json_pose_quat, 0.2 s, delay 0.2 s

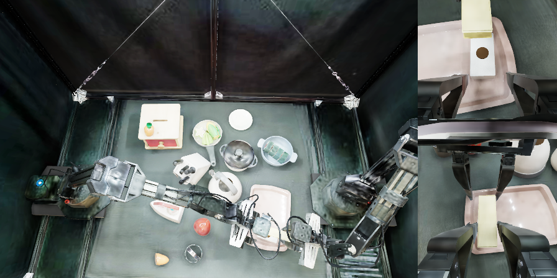R -139 -241 99, 18 65 -74, 96 -27 0, 26. L -125 -162 42, -22 -61 -76, -95 32 1, 47. Camera -210 -12 1015, 40 2 -91, 3 -100 -1
{"right": {"position": [-0.139, -0.241, 0.099], "rotation": [0.217, -0.742, -0.565, -0.287], "gripper": 0.026}, "left": {"position": [-0.125, -0.162, 0.042], "rotation": [0.286, 0.547, -0.761, 0.198], "gripper": 0.047}}

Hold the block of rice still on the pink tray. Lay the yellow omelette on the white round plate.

{"right": {"position": [-0.119, -0.244, 0.109], "rotation": [0.222, -0.740, -0.567, -0.286], "gripper": 0.000}, "left": {"position": [-0.135, -0.121, 0.088], "rotation": [0.257, 0.513, -0.790, 0.216], "gripper": 0.048}}
